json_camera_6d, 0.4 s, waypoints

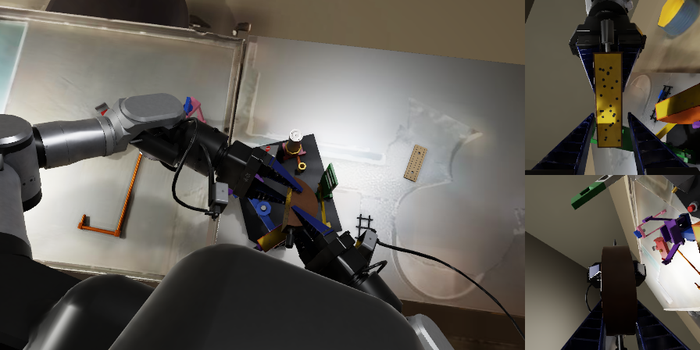R 56 72 715, -55 -76 33, -33 57 76, 30. L 57 39 741, 87 50 0, -33 57 75, 45. Camera 973, 0 -25 -97
{"right": {"position": [0.056, 0.072, 0.715], "rotation": [0.764, -0.310, 0.567, -0.331, 0.566, 0.755], "gripper": 0.030}, "left": {"position": [0.057, 0.039, 0.741], "rotation": [-0.377, 0.652, -0.658, -0.330, 0.570, 0.753], "gripper": 0.045}}

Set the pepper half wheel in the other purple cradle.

{"right": {"position": [0.056, 0.072, 0.715], "rotation": [0.764, -0.308, 0.566, -0.331, 0.567, 0.755], "gripper": 0.000}, "left": {"position": [0.062, 0.043, 0.741], "rotation": [-0.379, 0.651, -0.658, -0.329, 0.570, 0.753], "gripper": 0.046}}
